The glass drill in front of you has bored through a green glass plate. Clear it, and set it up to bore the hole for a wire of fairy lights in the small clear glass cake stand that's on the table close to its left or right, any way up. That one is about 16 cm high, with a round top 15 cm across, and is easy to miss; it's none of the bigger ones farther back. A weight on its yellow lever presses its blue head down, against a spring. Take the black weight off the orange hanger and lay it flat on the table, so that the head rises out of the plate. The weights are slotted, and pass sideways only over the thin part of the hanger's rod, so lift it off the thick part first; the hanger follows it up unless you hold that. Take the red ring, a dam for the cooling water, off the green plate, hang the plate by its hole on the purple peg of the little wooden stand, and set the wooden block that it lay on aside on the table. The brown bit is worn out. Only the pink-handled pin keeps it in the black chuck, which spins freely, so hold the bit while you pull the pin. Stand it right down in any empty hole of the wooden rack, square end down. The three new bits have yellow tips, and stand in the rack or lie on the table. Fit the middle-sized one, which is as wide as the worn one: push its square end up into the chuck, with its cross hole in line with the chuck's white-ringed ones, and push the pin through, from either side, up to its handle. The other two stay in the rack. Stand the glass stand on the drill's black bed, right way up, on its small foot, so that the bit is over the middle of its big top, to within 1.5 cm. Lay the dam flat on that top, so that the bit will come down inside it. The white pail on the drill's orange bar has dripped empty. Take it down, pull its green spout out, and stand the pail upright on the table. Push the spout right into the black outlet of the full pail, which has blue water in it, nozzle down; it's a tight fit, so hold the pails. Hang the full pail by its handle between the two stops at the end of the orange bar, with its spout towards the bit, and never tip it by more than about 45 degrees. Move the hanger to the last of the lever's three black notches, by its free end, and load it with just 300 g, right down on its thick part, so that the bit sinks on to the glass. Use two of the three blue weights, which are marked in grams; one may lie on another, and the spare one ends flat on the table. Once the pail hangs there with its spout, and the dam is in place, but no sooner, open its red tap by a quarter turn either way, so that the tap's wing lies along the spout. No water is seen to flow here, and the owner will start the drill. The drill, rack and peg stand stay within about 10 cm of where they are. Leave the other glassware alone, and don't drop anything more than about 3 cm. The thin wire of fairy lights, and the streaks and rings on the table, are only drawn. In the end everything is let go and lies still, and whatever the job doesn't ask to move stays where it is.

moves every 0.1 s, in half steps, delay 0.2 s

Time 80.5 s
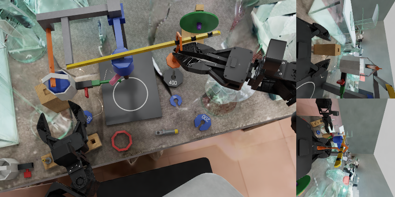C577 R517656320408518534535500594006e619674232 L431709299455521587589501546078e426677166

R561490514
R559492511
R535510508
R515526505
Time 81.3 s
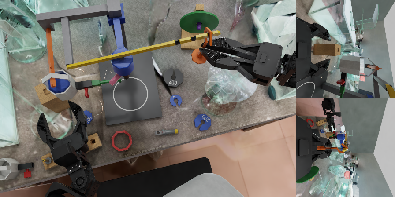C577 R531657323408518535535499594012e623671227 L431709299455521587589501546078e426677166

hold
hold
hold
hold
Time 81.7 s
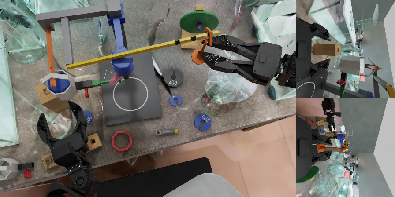C577 R531657323408518535535499594023e623671226 L431709299455521587589501546078e426677166

R526496490
R550490482
R546498467500498498537
R528508454500496498537
R488536433499492496528
R454556418499488494511
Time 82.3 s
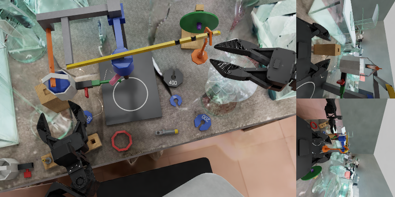C577 R538657318408519533534499594040e625670220 L431709299455521587589501546078e426677166

R423574423497482493500
R410582441497482493500
R402586456497482493500
R399586463497482493500
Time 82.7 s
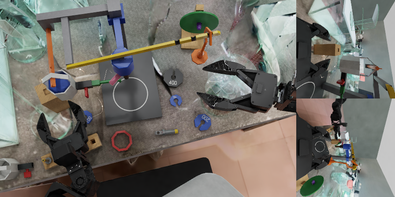C577 R531666305406522526527498596059e624670211 L431709299455521587589501546078e426677166

R398584469499482494500
R398584469499482494500
R397584471499482494500
R397582471499482496500
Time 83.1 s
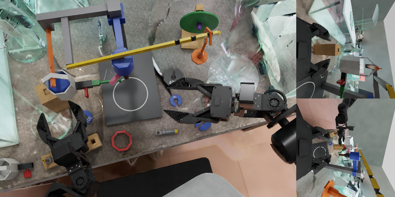C577 R509687297405528514514498599059e619674218 L431709299455521587589501546078e426677166

R397582473499482496500
R399582474499484494500
R399582474499484494500
R399582474499484494500
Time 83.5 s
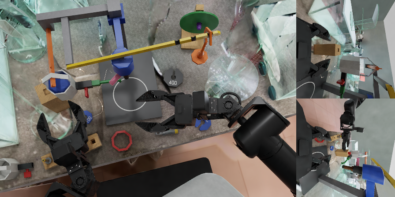C577 R488705292406533502501498600059e609681228 L431709299455521587589501546078e426677166

R398580494499482494500
R399576512499482494500
R416562533501486494500
R433548542501488494500
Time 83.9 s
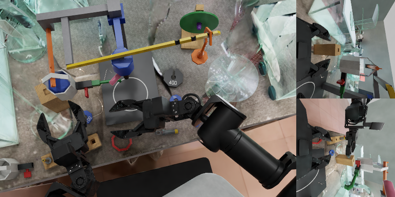C577 R468722288408537490489499599059e593686237 L431709299455521587589501546078e426677166

R457530540501494496500
R473516528500496498500
R488508512
R495500507e501494516
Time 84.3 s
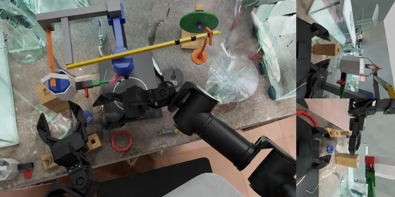C577 R456731294410539484482500598059e578686248 L431709299455521587589501546078e426677166

Re506494511
R503502505
R503500505
R503500505
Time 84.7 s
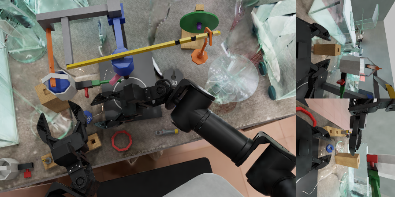C577 R454731295410540483481500598059e576685251 L431709299455521587589501546078e426677166

R501500504
R499498504
hold
hold
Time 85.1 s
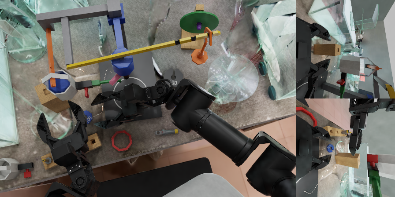C577 R455732295410540483481500598059e576685251 L431709299455521587589501546078e426677166

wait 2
R484516497
R468530497
R461536490
R465534492
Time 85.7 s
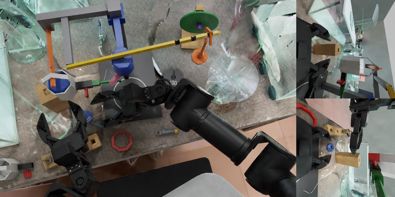C577 R453733296410540483482500598059e574684251 L431709299455521587589501546078e426677166

R475526494e480488521
R483518495e490488523
R494512497500498498460
R499506496500500498460
